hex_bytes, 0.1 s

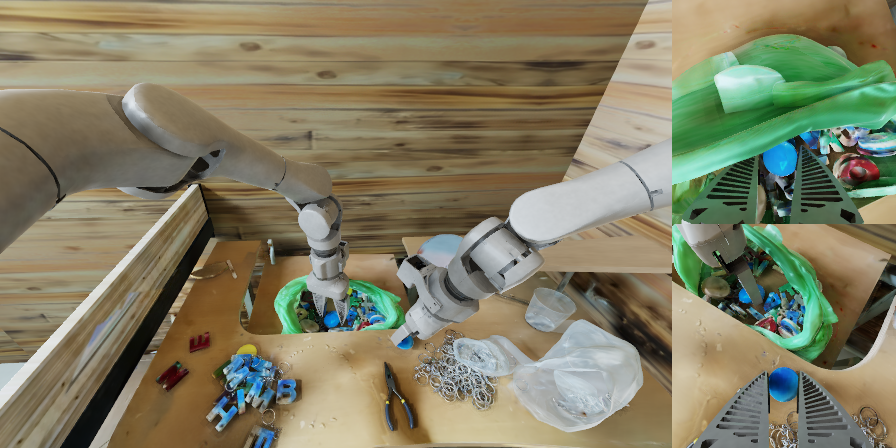R 151 545 384, -20 94 28, 83 1 56, 38. L -11 617 494, 5 100 4, 92 -4 -40, 50. Base. Camera 645, 0 54 84, 100 0 0

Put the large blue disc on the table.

800800800800800800B798037EE80480A7FC800AD5800800800
